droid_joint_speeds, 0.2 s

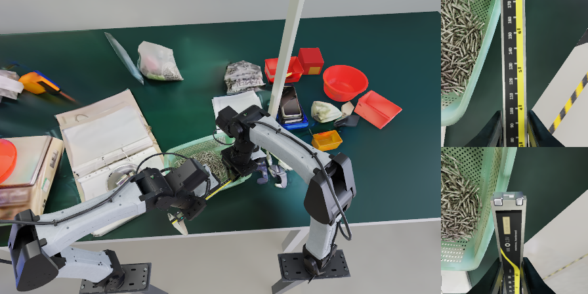R joints 37 104 97 -82 -15 92, 244 -73 162, -16 22 -96, -82 -57 0, 16. L joints -59 81 67 -54 -2 -4, 170 35 152, 23 -31 -92, -82 -58 0, 21. Camera -134 -27 882, 57 -2 -82, -6 -100 -2

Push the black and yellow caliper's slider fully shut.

[0.01, 0.00, -0.01, 0.00, 0.00, 0.01, 1.00, -0.01, 0.01, 0.01, 0.00, 0.00, -0.01, 0.79]
